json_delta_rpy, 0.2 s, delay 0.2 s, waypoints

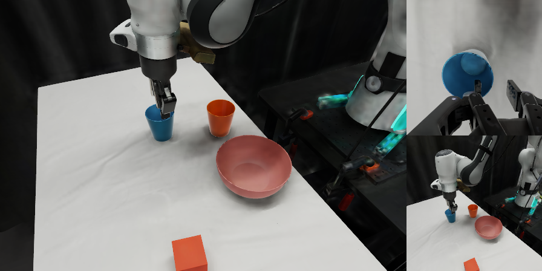R 559 -144 123, 1 -13 -99, -5 99 -13, 37. Camera 659 377 522, -27 -68 -68, -93 37 0

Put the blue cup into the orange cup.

{"arm": {"position": {"x": 1.6, "y": -0.6, "z": -0.9}, "rotation": {"roll": -0.2, "pitch": 0.0, "yaw": -0.3}}}
